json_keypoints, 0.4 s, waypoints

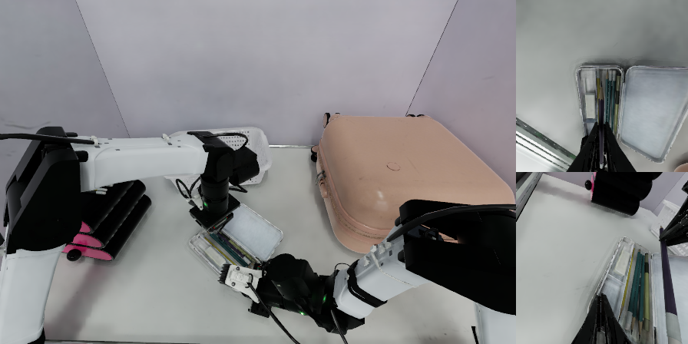R 171 52 26, 37 80 -47, 92 -24 31, 0. L 277 111 87, 2 9 -100, 75 -66 -4, 5. Camera -88 6 601, 75 0 -66, 2 -100 2
{"right": {"points": [126.7, -44.1, 82.8, 161.3, 54.3, 22.8, 179.8, 49.5, 29.0]}, "left": {"points": [275.1, 100.6, 206.2, 286.7, 102.8, 86.2, 268.3, 119.0, 87.2]}}

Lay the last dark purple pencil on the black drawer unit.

{"right": {"points": [126.9, -44.0, 82.9, 161.6, 54.4, 22.8, 180.1, 49.6, 28.9]}, "left": {"points": [259.1, 156.2, 319.8, 281.9, 151.3, 201.6, 265.9, 163.1, 199.8]}}
